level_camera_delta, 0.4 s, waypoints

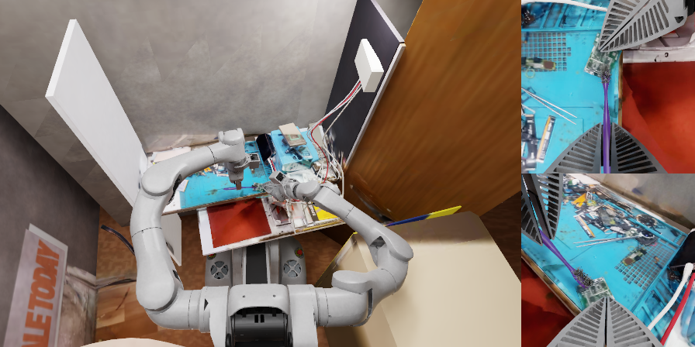R 38 1197 683, -52 70 48, 57 -13 81, 0. L -79 1155 655, 1 100 1, 25 1 -97, 9. Camera 1267, 1 85 53, 100 -2 0

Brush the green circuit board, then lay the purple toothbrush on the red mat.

R501505498499500500500 L510507497498498501491
